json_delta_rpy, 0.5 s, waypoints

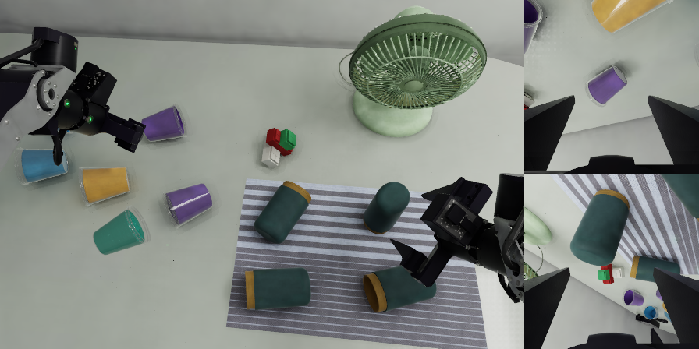R 404 -225 150, 52 39 -76, -80 54 -27, 87. L 540 291 152, 43 -11 -89, 35 94 5, 87. Camera 146 -9 744, 47 5 -88, 9 -100 0

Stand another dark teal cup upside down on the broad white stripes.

{"right": {"position": {"x": -3.5, "y": 110.9, "z": -4.9}, "rotation": {"roll": -34.5, "pitch": 11.8, "yaw": 34.9}, "grip": 1.00}, "left": {"position": {"x": 0.0, "y": 0.0, "z": 0.1}, "rotation": {"roll": -0.1, "pitch": 0.0, "yaw": 0.0}, "grip": 1.00}}
